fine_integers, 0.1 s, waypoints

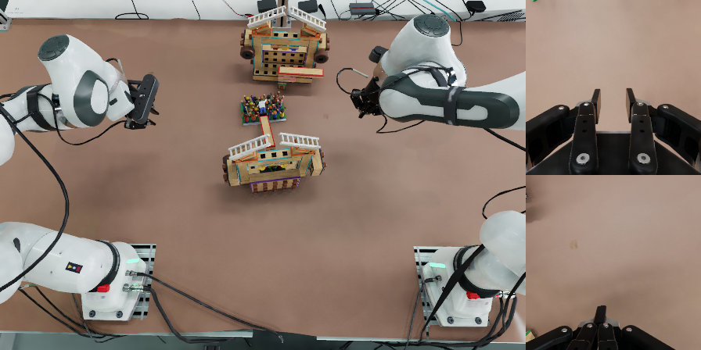R 440 -232 198, 2 9 -100, -37 -92 -9, 0. L 418 399 209, 10 -21 -97, -96 25 -16, 31. Camera -49 58 1044, 33 1 -95, 1 -100 -1
44043,-23235,19817,-29924,5750,-95,39,41759,39860,20861,18646,-24431,3615,3092

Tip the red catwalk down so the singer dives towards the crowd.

43414,-32939,20731,-30113,7989,-971,14,41778,39818,20852,18688,-24358,3637,3104
